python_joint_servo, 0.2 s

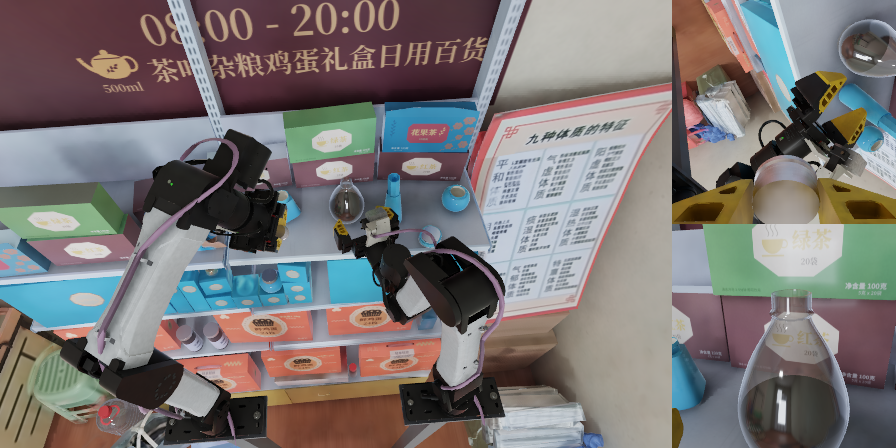R joints 24 105 23 86 6 0, 389 -93 105, 95 31 6, 31 -95 0, 94. L joints -32 87 114 -92 6 -104, 244 74 286, 31 -32 -90, 88 -27 40, 27. Camera -153 -19 867, 57 -2 -82, -7 -100 -3
right.servo_j([0.426, 1.834, 0.399, 1.498, 0.108, -0.008])
right.gripper.move(0.094)
left.servo_j([-0.566, 1.517, 1.995, -1.598, 0.098, -1.817])
left.gripper.move(0.027)

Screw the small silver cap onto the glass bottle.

right.servo_j([0.427, 1.834, 0.399, 1.494, 0.113, -0.008])
left.servo_j([-0.559, 1.501, 1.985, -1.621, 0.098, -1.906])
left.gripper.move(0.000)
